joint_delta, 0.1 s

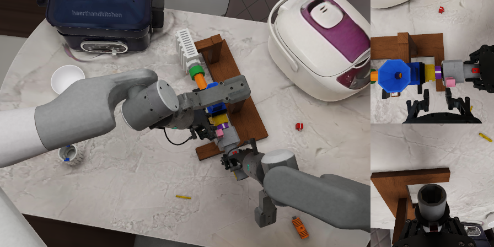R joints 109 49 -106 -125 -24 -35 59, 355 -70 185, 30 22 -93, -49 87 4, 34. L joints -114 38 101 -108 -116 57 8, 410 8 260, 26 -44 -86, -87 -49 -1, 28. Camera 178 29 949, 30 5 -95, 16 -99 0

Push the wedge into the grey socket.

R497493501512493489491466 L500500500500500500500501
